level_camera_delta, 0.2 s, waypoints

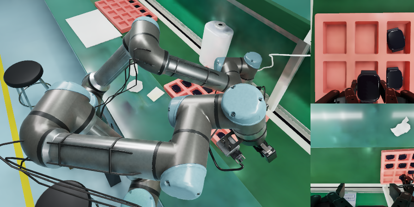R 294 594 331, 42 88 22, -49 2 87, 87. L 425 940 762, -1 100 0, -83 0 -56, 47. Camera 1011, 0 78 63, 100 0 0

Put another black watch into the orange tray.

L503527498500500500460
